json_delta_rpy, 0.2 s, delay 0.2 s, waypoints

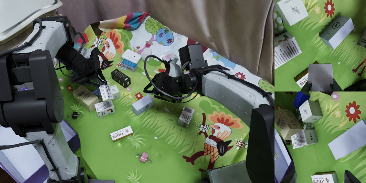R 297 -20 139, 28 67 -69, 7 -73 -68, 47. L 315 151 156, 2 -54 -84, 8 -84 54, 17. Camera -118 17 698, 60 2 -80, 4 -100 0

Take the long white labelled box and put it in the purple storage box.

{"right": {"position": {"x": -4.0, "y": -0.1, "z": 22.0}, "rotation": {"roll": -0.6, "pitch": -2.5, "yaw": 2.4}}, "left": {"position": {"x": -22.1, "y": 59.2, "z": -10.0}, "rotation": {"roll": 8.4, "pitch": 1.6, "yaw": 3.8}, "grip": 0.14}}
